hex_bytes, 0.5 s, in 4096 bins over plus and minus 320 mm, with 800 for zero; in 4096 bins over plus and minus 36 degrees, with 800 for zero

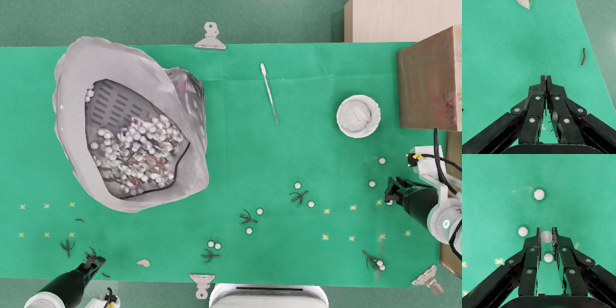R 322 827 -142, 0 100 10, 100 -1 7, 13. L -376 847 -351, 0 100 0, -47 0 -88, 2. Camera 889, -6 99 -10, 100 6 0

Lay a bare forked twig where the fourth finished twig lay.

8048007FE800800800FFF7FE7FC7A3800800800FFF
